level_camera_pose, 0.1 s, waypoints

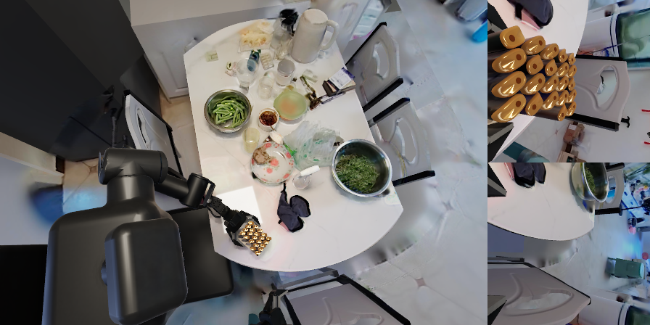R 160 848 -203, 76 58 29, 35 2 -94, 107. L 34 1013 12, 70 41 -59, -64 0 -76, 91. Camera 1068, 0 95 31, 100 0 0
R540712199576558529535502406107 L508753253570541441436500424091

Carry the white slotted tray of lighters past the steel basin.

L507752258568540439433500426073
